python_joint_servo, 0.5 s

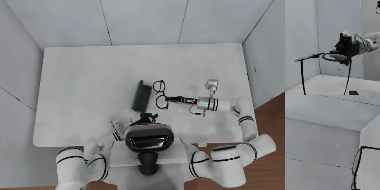R joints 13 91 -108 -58 -38 -82 145, 303 -99 250, 18 98 -6, 17 -9 -98, 1. L joints 23 -120 123 81 59 50 -50, 244 -47 175, 48 -87 -7, -88 -48 -4, 0. Camera -46 14 1291, 34 0 -94, -3 -100 -1
right.servo_j([0.228, 1.584, -1.888, -1.004, -0.669, -1.434, 2.525])
right.gripper.move(0.001)
left.servo_j([0.396, -2.093, 2.141, 1.418, 1.032, 0.872, -0.871])
left.gripper.move(0.000)

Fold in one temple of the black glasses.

right.servo_j([0.253, 1.626, -1.889, -0.941, -0.660, -1.473, 2.488])
right.gripper.move(0.000)
left.servo_j([0.417, -2.156, 2.167, 1.243, 0.830, 0.986, -0.666])
